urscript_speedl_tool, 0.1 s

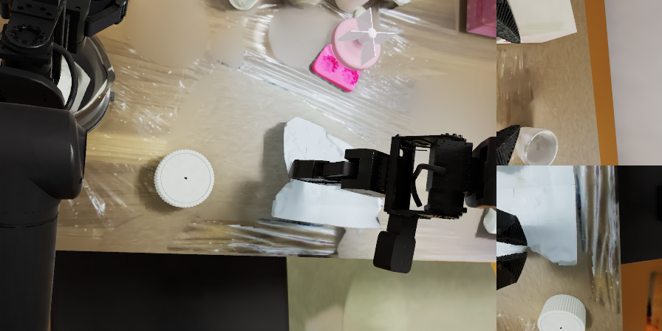R 307 793 62, -43 90 6, -89 -44 13, 9. L -31 684 322, 12 59 80, 99 -1 -14, 95. Camera 851, 28 96 9, 96 -28 0

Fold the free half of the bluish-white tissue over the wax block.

speedl(in_tool([-0.004, 0.006, -0.078, -0.71, -0.05, -0.04]), a=5) # right
rq_move(255) # right
speedl(in_tool([0.000, 0.000, 0.000, 0.00, 0.00, 0.00]), a=5) # left
rq_move(0) # left
